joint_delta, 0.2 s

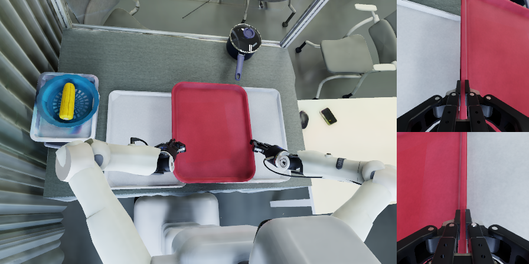R joints -91 -53 140 -110 -45 17 -16, 399 -249 149, 57 28 -77, -1 -94 -34, 9. L joints -84 29 -125 -112 71 31 35, 402 95 148, 57 -28 -77, 0 -94 34, 9. Camera 151 201 1140, 28 -20 -94, -5 -98 19

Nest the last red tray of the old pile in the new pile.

R486456526532540452541491 L525446548523535537528491
